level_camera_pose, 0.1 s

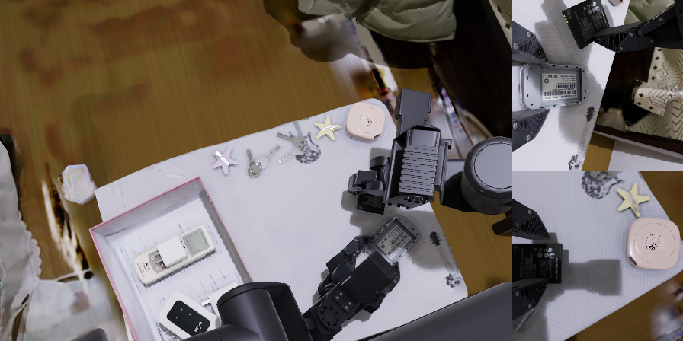R 212 851 226, -4 99 12, 98 6 -19, 48. L 224 887 119, 60 61 53, 66 0 -75, 56. Camera 905, 0 95 30, 100 0 0
R553713307496599512598506481048 L556722280560561553566500425056

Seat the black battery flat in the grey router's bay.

R558713303497599513593507465030 L556722280560561553566500425046
